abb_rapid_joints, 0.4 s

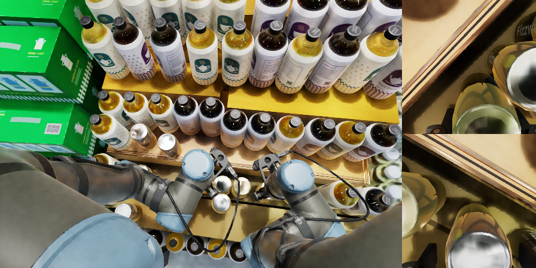R joints -55 -132 -138 -2 91 5, 388 -189 103, 0 0 -100, 50 -87 0, 88. L joints -108 -132 -127 -12 91 26, 389 40 107, 0 0 -100, -70 -71 0, 64. Camera 288 -30 950, 31 12 -94, 14 -99 -8
T_ROB_R: MoveAbsJ [-54.6,-131.8,-137.5,-2.2,90.9,5.2], vmax, fine, tool0;
T_ROB_R: g_MoveTo 87.6;
T_ROB_L: MoveAbsJ [-108.4,-131.9,-127.4,-11.7,91.3,25.9], vmax, fine, tool0;
T_ROB_L: g_MoveTo 63.5;

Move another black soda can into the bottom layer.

T_ROB_R: g_MoveTo 44.7;
T_ROB_L: MoveAbsJ [-108.4,-133.3,-127.0,-10.6,91.2,25.9], vmax, fine, tool0;
T_ROB_L: g_MoveTo 23.6;
